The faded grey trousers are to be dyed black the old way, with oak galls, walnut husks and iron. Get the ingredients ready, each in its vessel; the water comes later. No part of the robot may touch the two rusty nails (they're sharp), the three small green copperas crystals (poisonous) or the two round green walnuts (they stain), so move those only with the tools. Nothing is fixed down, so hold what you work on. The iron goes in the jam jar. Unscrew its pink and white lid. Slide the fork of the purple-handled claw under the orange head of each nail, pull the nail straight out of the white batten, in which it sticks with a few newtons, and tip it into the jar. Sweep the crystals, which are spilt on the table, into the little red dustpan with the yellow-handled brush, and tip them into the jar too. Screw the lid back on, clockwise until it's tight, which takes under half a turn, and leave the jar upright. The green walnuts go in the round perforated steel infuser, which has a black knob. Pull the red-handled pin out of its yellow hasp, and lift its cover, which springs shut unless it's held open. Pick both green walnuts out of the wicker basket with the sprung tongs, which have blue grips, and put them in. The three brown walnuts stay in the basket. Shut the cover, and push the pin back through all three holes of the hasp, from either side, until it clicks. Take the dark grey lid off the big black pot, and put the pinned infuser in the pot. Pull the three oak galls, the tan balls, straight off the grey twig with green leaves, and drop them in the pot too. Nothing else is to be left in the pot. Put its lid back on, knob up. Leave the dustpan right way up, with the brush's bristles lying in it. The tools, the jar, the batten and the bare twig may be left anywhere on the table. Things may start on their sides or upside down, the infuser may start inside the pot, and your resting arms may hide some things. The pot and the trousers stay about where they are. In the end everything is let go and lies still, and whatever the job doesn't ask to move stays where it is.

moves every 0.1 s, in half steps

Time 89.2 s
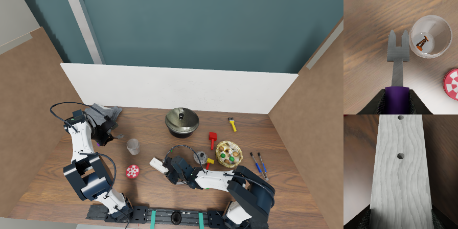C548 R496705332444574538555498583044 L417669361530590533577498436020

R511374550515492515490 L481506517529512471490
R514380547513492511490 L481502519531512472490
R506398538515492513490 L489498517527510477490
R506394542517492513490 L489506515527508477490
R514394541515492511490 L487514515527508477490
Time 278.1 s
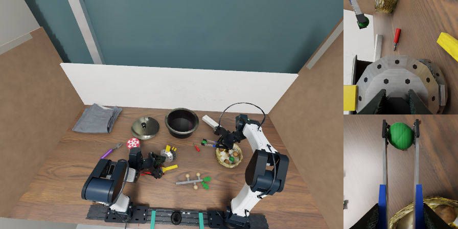C548 R570685362454587515548510587034 L494696342584538540476590465020

R428520512507478530490
R428520512507478530490
R428520512507476530490
R428518512507476530490
R431512515509476530490
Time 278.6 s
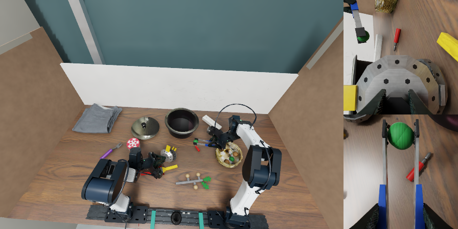C548 R559687365439579513534511593034 L494696342584538540476590465020

R433504521513478529490
R433502519513478529490
R431502517511478529490
R428512506507478530490
R428520496506478530490
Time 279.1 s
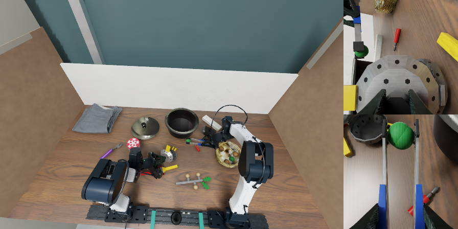C548 R547690367427568510521508598034 L494696342584538540476590465020

R427524488504478532490
R427532480504478532490
R425542474504480532490
R422546466504480532490
R420548458500480532490
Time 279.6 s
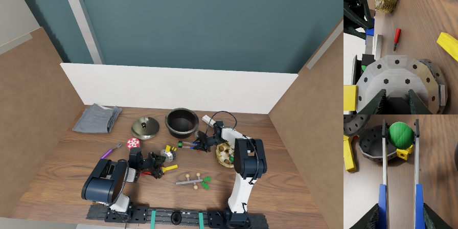C548 R535697365417556504507503600034 L494696342584538540476590465020

R424548456498480532490
R430544459498482530490
R450528468497488524490
R469528476495494516490
R481532483496496508490
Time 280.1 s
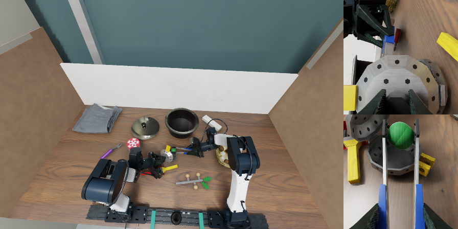C548 R526705360411546498498500600034 L494696342584538540476590465020

R485538483494496504490
R487532483492496504490
R494504498498500504490
R499480514506502504490
R499478512506502504490
